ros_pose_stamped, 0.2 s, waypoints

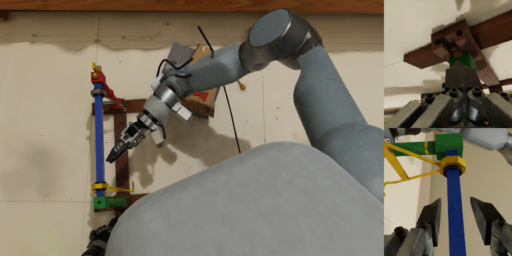R 285 165 301, -42 91 0, 0 0 100, 35. L 149 255 61, 49 -44 -75, 73 68 8, 0. Camera 93 13 1203, 20 -9 -98, -41 -91 0
right_pose: {position: {x: 0.2853, y: 0.1649, z: 0.3006}, orientation: {x: 0.155, y: -0.689, z: -0.691, w: 0.152}}
right_gripper: {position: 0.0349}
left_pose: {position: {x: 0.1492, y: 0.2548, z: 0.0615}, orientation: {x: 0.387, y: 0.851, z: -0.106, w: 0.338}}
left_gripper: {position: 0.0000}

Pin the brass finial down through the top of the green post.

right_pose: {position: {x: 0.2854, y: 0.1648, z: 0.3004}, orientation: {x: 0.156, y: -0.689, z: -0.692, w: 0.152}}
right_gripper: {position: 0.0359}
left_pose: {position: {x: 0.1471, y: 0.2550, z: 0.0616}, orientation: {x: 0.388, y: 0.851, z: -0.106, w: 0.337}}
